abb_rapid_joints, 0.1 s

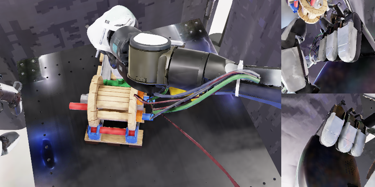R joints -9 -100 90 -59 -45 -6, 567 3 105, -4 25 -97, -99 -14 1, 14, tips 33 90 69, 33 50 74, 25 75 6, 39 75 -6, 52 74 -22. L joints 36 -36 62 31 -33 17, 455 212 182, 1 -64 -76, 91 -32 28, 27, tips 23 -95 69, 22 -41 71, 23 -72 9, 39 -70 -3, 56 -67 -12. Camera 171 74 698, 47 -14 -87, -29 -96 0
T_ROB_R: MoveAbsJ [-8.9,-99.8,89.8,-58.8,-44.6,-6.2], vmax, fine, tool0;
T_ROB_R: g_MoveTo 14.0;
T_ROB_R: Set_thumb [33.2,89.6,69.1];
T_ROB_R: Set_index [33.3,49.5,74.1];
T_ROB_R: Set_middle [24.6,74.8,6.1];
T_ROB_R: Set_ring [39.4,75.1,-6.1];
T_ROB_R: Set_little [52.2,74.2,-22.3];
T_ROB_L: MoveAbsJ [35.6,-35.8,61.9,30.6,-32.8,16.6], vmax, fine, tool0;
T_ROB_L: g_MoveTo 26.9;
T_ROB_L: Set_thumb [22.7,-94.7,69.1];
T_ROB_L: Set_index [22.1,-40.9,71.0];
T_ROB_L: Set_middle [22.7,-72.2,8.7];
T_ROB_L: Set_ring [39.3,-70.5,-3.2];
T_ROB_L: Set_little [55.8,-67.1,-12.1];

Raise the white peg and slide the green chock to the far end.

T_ROB_R: MoveAbsJ [-8.6,-100.1,92.2,-56.9,-42.5,-8.4], vmax, fine, tool0;
T_ROB_R: g_MoveTo 0.0;
T_ROB_R: Set_thumb [33.1,90.2,69.3];
T_ROB_R: Set_index [33.4,49.1,74.3];
T_ROB_R: Set_middle [24.6,74.8,6.2];
T_ROB_R: Set_little [52.2,74.2,-22.4];
T_ROB_L: g_MoveTo 32.3;
T_ROB_L: Set_thumb [22.7,-94.1,69.0];
T_ROB_L: Set_index [22.2,-41.8,70.7];
T_ROB_L: Set_middle [22.8,-72.2,8.8];
